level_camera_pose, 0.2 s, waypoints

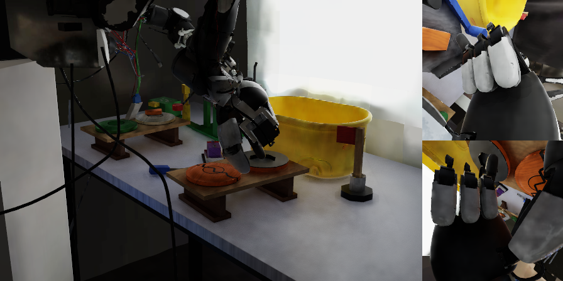R 81 325 908, -1 100 0, -44 0 -90, 68, tips 31 120 76, 34 28 83, 22 77 10, 38 76 -3, 52 74 -17. L 35 287 1362, 14 99 5, 36 0 -93, 57, tips 31 -109 76, 32 -27 80, 21 -71 12, 36 -70 -1, 51 -70 -13. Camera 438, 0 30 95, 100 0 0
R520581477499600500456500410068t500500500i500500500m500500500r500500500l500500500 L509572591514599505536500407057t500500500i500500500m500500500r500500500l500500500

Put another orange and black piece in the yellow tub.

R520581477499600500456500410074t500499500i500501500 L509574590513599505536500407055
